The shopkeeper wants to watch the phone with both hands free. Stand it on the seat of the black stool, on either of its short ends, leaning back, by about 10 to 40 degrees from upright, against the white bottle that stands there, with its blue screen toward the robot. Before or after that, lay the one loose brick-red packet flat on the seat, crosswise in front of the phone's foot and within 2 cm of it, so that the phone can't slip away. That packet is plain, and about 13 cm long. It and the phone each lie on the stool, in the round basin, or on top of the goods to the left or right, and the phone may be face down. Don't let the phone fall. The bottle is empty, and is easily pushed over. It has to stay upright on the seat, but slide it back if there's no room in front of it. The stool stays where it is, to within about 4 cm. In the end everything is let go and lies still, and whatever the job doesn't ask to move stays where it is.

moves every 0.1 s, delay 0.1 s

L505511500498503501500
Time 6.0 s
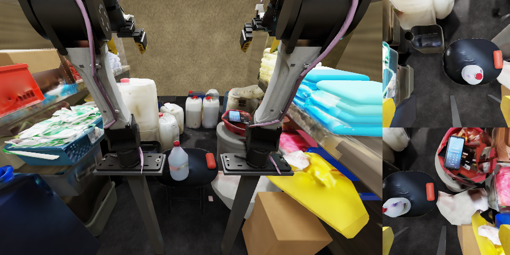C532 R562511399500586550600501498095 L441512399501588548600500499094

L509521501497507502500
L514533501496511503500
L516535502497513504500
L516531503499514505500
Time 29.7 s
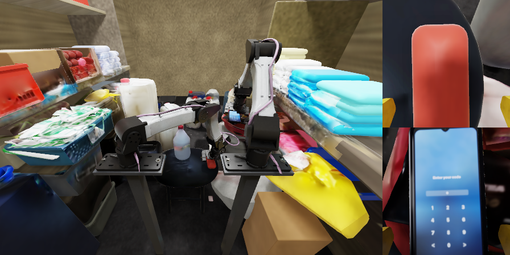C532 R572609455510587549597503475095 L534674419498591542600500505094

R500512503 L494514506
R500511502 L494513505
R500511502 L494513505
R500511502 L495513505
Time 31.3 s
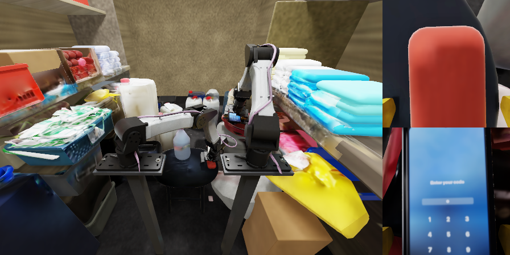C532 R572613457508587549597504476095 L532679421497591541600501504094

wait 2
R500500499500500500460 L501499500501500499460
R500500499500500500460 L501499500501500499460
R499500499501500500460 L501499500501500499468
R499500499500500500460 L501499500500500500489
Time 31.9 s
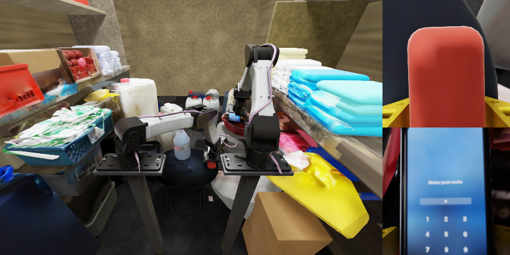C532 R572613457508587549597504476081 L532680421498591541600501504049

R499500499500500500460 L501499500500500500494
hold
hold
hold
L500499500500500500506
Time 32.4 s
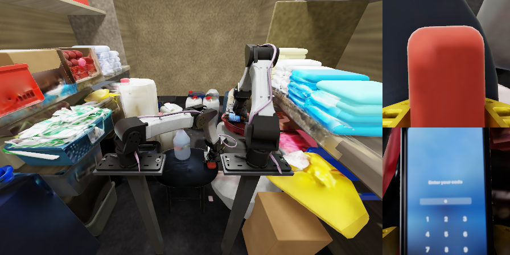C532 R572613457508587549597504476081 L532680421498591541600501504047

hold
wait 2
R500494500 L501491500
R500487500 L501482501
R500477500 L499470500500501501500
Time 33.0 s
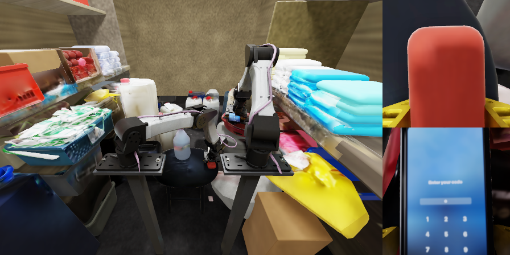C532 R572613457508587549597504476081 L531679420497591541600501504047

R500468500 L501458502500502500500
R501460500 L502454504502508499500
R501454504 L505454508504513497500
R502455509505500500490 L501463506505519496500
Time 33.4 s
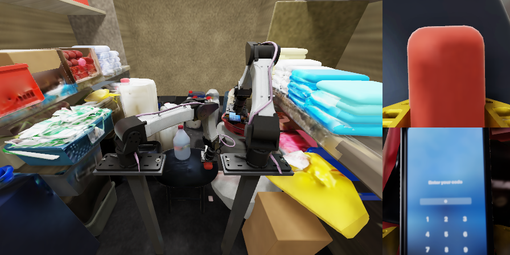C532 R572610454507589544597504476081 L525672414494593536600507498047

R502458512506500499490 L494474503504523497500
R502465513507500499490 L489479500504526496500
R502469513506500499490 L490479500504528495500
R502471514507500499490 L494475503505529493500
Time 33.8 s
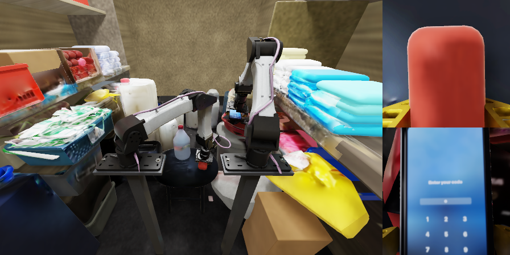C532 R572607453507590544597504476081 L514670407499595533597509476047

R502470515507500499490 L500471509506530491500
R503470516508500499490 L502471512507531489500
R503470516508500499490 L499473512507531490500
R503471516508500499490 L496477510506532491500
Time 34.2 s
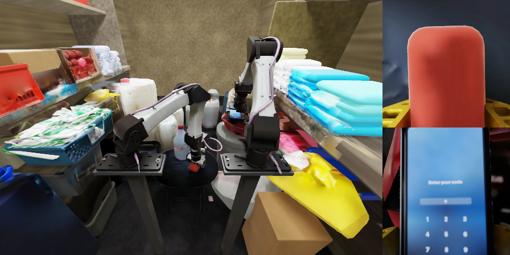C532 R572605453507589544597504476081 L506666402510595529587505451047

R502478514506500499490 L492480508505532492500
R501488510504500499490 L492482508505532493500
R500497505 L491484507505533493500
R500503500 L492486507505533493500
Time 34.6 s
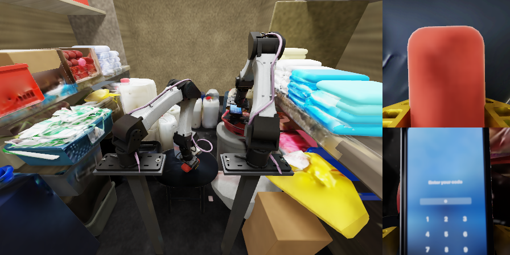C532 R572599457508587549597505476081 L496665398518596522571502430047

R501503500 L492488506505534493500
R501503500 L493490507504534493500
R500503500 L494493506504534492500
R500503500 L495495505504534492500
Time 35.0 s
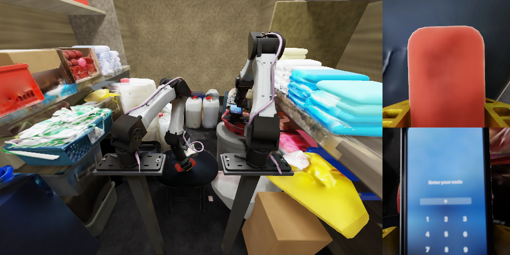C532 R572599457508587549597505476081 L489665397526595515549500413047

R500503500 L495498503503533492500
R501503500 L497504502502531492500
R500503500 L498509501501529491500
R500503500 L499519498499524492500
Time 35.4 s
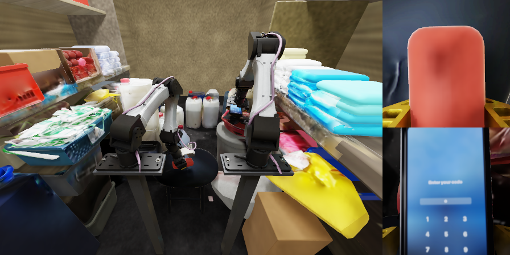C532 R572599457508587549597505476081 L487665402534593511523503403047

R500503500 L500525493497518494500
R500503500 L501524489496513495500
R500503500 L503520488496508495500
R500503499 L503516491496505495500
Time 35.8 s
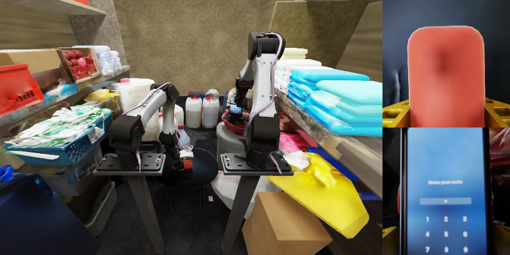C532 R572599457508586550597505476081 L486672403537593506509503400047

R500503499 L503514495497503496500
R500503499 L503512496497502496500
R500503499 L503510495497501496500
R500503499 L502509493496501496500
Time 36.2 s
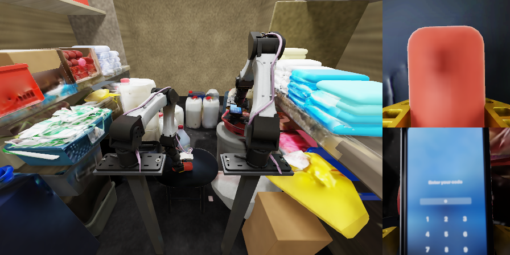C532 R572599457508586550597505476081 L486676404537593506507504400047

R500503499 L502509493496500496500
R500503499 L502510493496500496500
R500503499 L502509493497500496500
R500503499 L502506492496500496500
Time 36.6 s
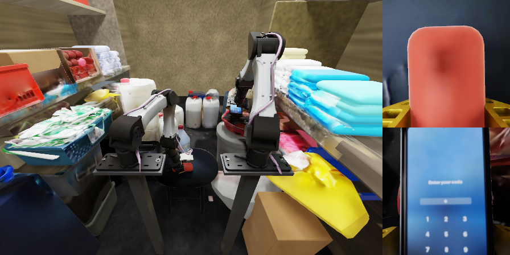C532 R572599457508586550597505476081 L486678404537593506507503400047

R499502499 L502504492496500496500
L502502494497500496500
L503502494497501496500
L502502493497501496500
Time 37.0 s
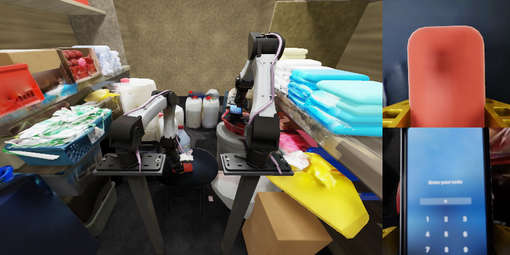C532 R572599457508587549597505476081 L486679404538592505508502400047

L502502494497501496500
L502501495498500497500
L501500497
hold
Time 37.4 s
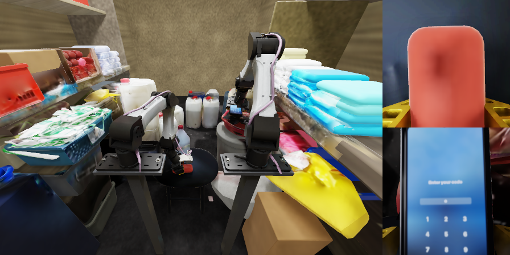C532 R572599457508587549597505476081 L486679402541591503507500400047

hold
hold
hold
L500500500500500501540
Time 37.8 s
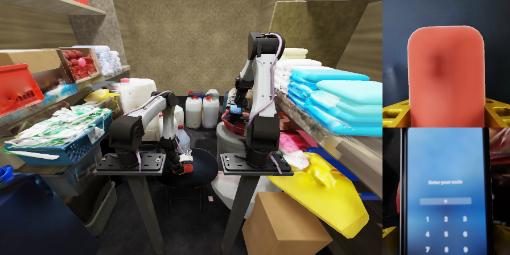C532 R572599457508587549597505476081 L486679402541591503507500400047

L500500500500500501540
L500500500500500501531
L500500500500500501509
L500500500500500501505
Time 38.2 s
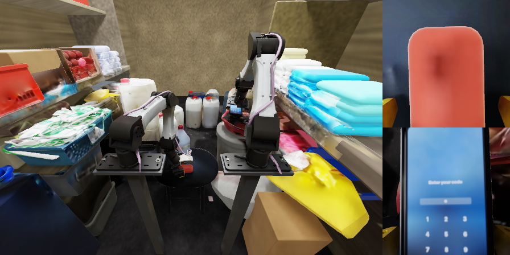C532 R572599457508587549597505476081 L486679402541591503507499400094

hold
hold
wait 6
L498493501
L496487501
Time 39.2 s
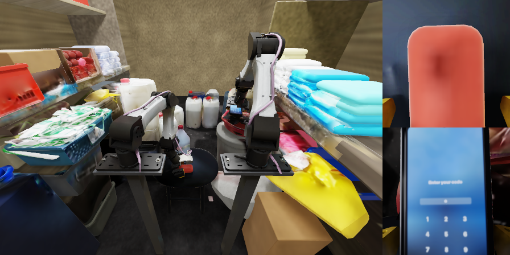C532 R572599457508587549597505476081 L486679402541591502507499400094

L495475503
L496463510
L495452519505498499500
L493448522505495499500
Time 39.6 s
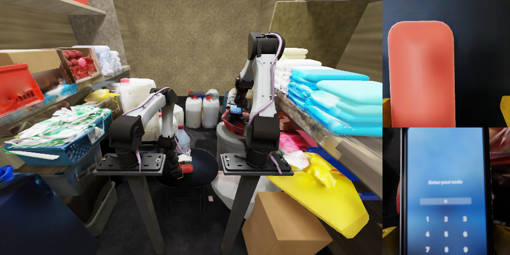C532 R572599457508587549597505476081 L484672397539592499508495400094

L494458520505495499500
L493460517504492500500
L492460512502489501500
L490455512502487502500
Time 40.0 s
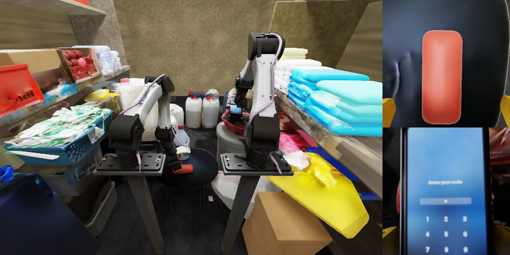C532 R572599457508587549597505476081 L482660399539592503514498401094

L490451516503484502500
L490451520504482501500
L490451522504481501500
R494500503501499499490 L490452524504480500500
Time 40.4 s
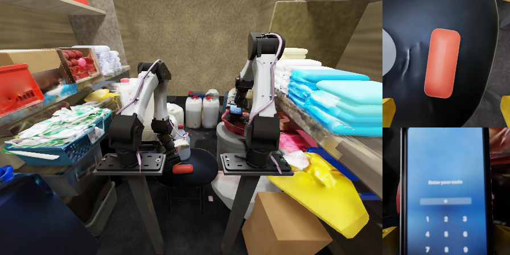C532 R572599457508587549597505476081 L479645400536593509528498404094

R487499506502498498490 L491453526503480500500
R482499510503498497490 L492454526503480500500
R472497515505496495490 L493455528503480500500
R466497519507495493490 L493455528503481499500
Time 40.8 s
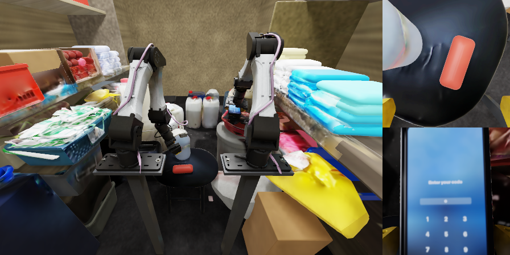C532 R568599459508586550598503479081 L477632406534592518545501410094

R464497522509495492490 L493456528503481499500
R476499517507498494490 L494468521502486499500
R477498518508499493490 L495468523503486499500
R476496520509499492490 L496466527503486498500
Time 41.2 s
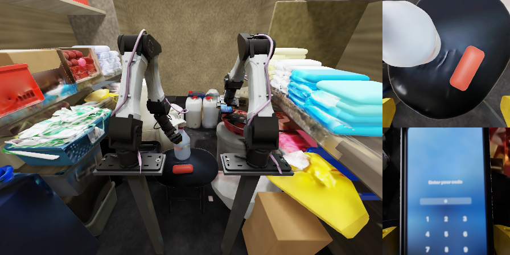C532 R556598463509583556599498487081 L476622412532592523557501418094

R470493524511498491490 L496457534505484498500
R475493522510499493490 L497461534507488498500
R472490525513498494490 L496460533507487499500
R473488529515498493490 L495460530505486499500
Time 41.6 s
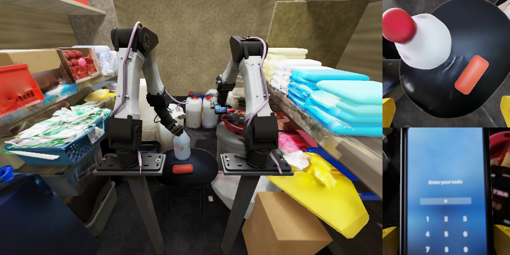C532 R546599466511579561599493491081 L476613418530591529566503425094

R469487533517498492490 L495455532505484499500
R477488528515499493490 L497459530506487499500
R472489528515497494490 L496458530507486499500
R471491529516496495490 L496458528505485499500
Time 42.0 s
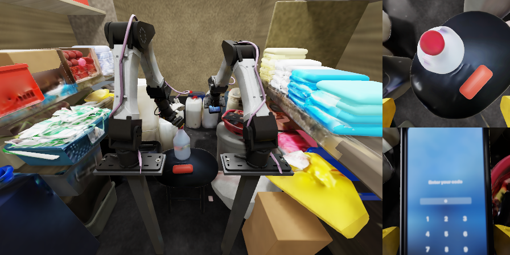C532 R536599471512572568599488495081 L475604425526590535575504434094

R467492533518495494490 L495452530506483500500
R475492526515496496490 L497458528507487500500
R471494523515495496490 L495456528508486500500
R469495523516495497490 L495457526507484500500
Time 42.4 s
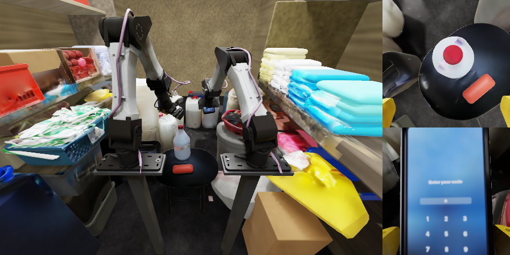C532 R527602476510565575599485500081 L473595431521589539583505445094

R464497526518494497490 L495451528507482500500
R471495520515495498490 L497456526508486499500
R467495515515495499490 L497453526509486499500
R465492514516496500490 L495453525509485499500
